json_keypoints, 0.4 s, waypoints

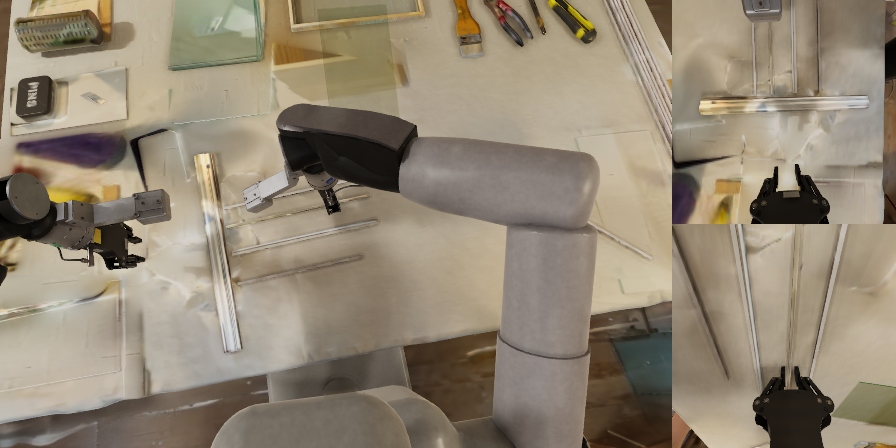R 437 -58 14, 1 -15 -99, 100 7 0, 15. L 384 318 73, 1 -13 -99, -100 -6 0, 30. Camera 154 -23 796, 29 -4 -96, -16 -99 -1
{"right": {"points": [436.5, -39.8, 132.4, 419.6, -58.9, 13.8, 454.9, -56.5, 13.6]}, "left": {"points": [382.3, 333.5, 191.5, 358.5, 316.2, 72.5, 408.6, 319.0, 72.7]}}

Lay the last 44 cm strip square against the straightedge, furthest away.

{"right": {"points": [436.2, -40.0, 163.1, 419.4, -59.0, 44.5, 454.8, -56.6, 44.4]}, "left": {"points": [382.2, 333.5, 191.5, 358.0, 316.2, 72.5, 409.2, 319.1, 72.7]}}
